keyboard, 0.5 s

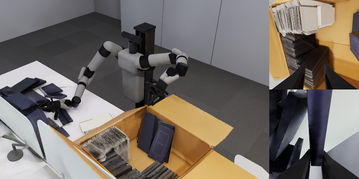R -639 1170 1491, -91 -6 -42, 23 -90 -36, 16. L 85 886 1170, -50 81 -31, 64 58 51, 29. Base. Camera 1263, 0 56 83, 100 0 0

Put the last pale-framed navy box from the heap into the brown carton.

R> d7 r17 x4
